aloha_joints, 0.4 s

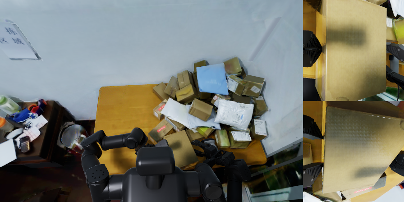R joints 41 -19 -41 -122 19 -47 71, 269 -284 89, 50 56 -66, 70 19 69, 52. L joints -56 31 -72 -132 104 69 49, 224 -97 95, 14 -52 -84, -97 -26 -1, 0. Camera -96 7 1278, 54 -2 -84, -5 -100 -1
[-0.970, 0.540, -1.255, -2.297, 1.824, 1.204, 0.858, 0.00, 0.720, -0.334, -0.712, -2.127, 0.340, -0.827, 1.233, 0.48]

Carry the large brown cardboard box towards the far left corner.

[-1.026, 0.513, -1.247, -2.286, 1.956, 1.189, 0.940, 0.00, 0.779, -0.356, -0.722, -2.229, 0.294, -0.748, 1.218, 0.46]
